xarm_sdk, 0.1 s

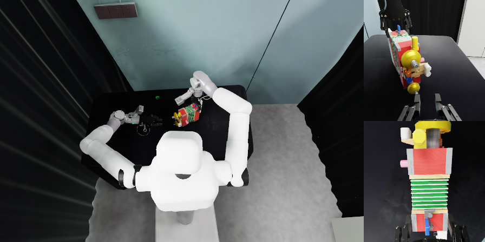R 536 -89 159, 0 0 -100, 88 48 0, 60. L 435 149 120, 2 -96 -28, -100 -3 3, 28. Camera -193 4 1278, 48 0 -88, 0 -100 0
right.set_servo_cartesian([536.1, -89.3, 159.3, -180.0, 0.0, 118.6])
right.set_gripper_position(705)
left.set_servo_cartesian([435.1, 149.3, 119.8, 173.5, -73.6, -81.8])
left.set_gripper_position(328)

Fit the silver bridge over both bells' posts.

right.set_servo_cartesian([536.1, -89.4, 159.3, -180.0, -0.1, 118.6])
right.set_gripper_position(230)
left.set_servo_cartesian([438.8, 164.7, 122.0, 189.3, -67.7, -101.7])
left.set_gripper_position(312)
